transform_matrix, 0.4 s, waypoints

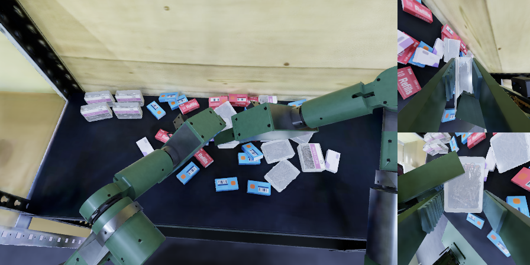R 455 -42 105, 10 66 -74, 35 -72 -60, 52. L 483 -12 109, 71 -49 -51, 20 -56 81, 20. Camera 233 -5 547, 47 6 -88, 6 -100 -3
right matrix: 0.933 0.348 0.096 0.455 0.202 -0.723 0.660 -0.042 0.299 -0.597 -0.745 0.105; gripper: 0.052
left matrix: 0.678 0.204 0.706 0.483 0.674 -0.556 -0.487 -0.012 0.293 0.806 -0.514 0.109; gripper: 0.020

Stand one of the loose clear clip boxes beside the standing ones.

right matrix: 0.967 0.235 0.103 0.453 0.119 -0.768 0.630 -0.071 0.227 -0.596 -0.770 0.120; gripper: 0.079
left matrix: 0.682 0.196 0.705 0.480 0.668 -0.561 -0.489 -0.006 0.299 0.804 -0.514 0.115; gripper: 0.000
